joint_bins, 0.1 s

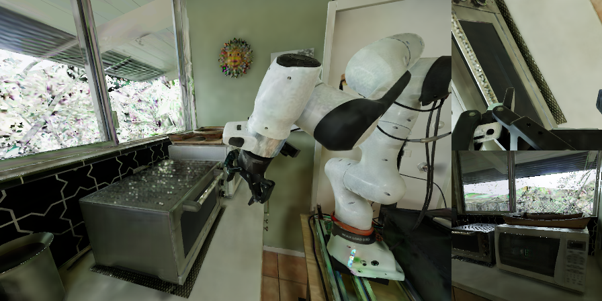R joints 26 -26 21 -135 -23 114 -9, 364 263 255, 39 -29 -87, -80 37 -48, 89. Camera 241 661 477, 36 -90 -23, -93 -36 -4

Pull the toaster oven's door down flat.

132 131 128 133 118 126 119 255
